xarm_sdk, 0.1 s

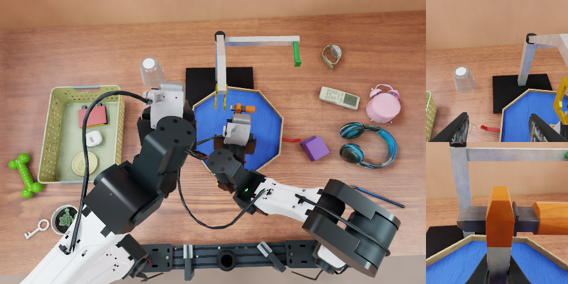R 342 -30 165, 98 -15 -14, -15 -99 1, 12. L 293 109 346, 90 -5 -44, -7 -100 -3, 46. Camera 33 31 895, 32 0 -95, -2 -100 -1
right.set_servo_cartesian([342.4, -30.3, 164.6, 177.1, -81.7, -5.5])
right.set_gripper_position(107)
left.set_servo_cartesian([293.2, 108.9, 346.3, -176.3, -63.8, -7.5])
left.set_gripper_position(414)

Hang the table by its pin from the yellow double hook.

right.set_servo_cartesian([327.2, -28.4, 179.1, 177.7, -82.0, -5.5])
right.set_gripper_position(0)
left.set_servo_cartesian([289.9, 127.9, 321.0, -175.3, -57.3, -13.9])
left.set_gripper_position(457)
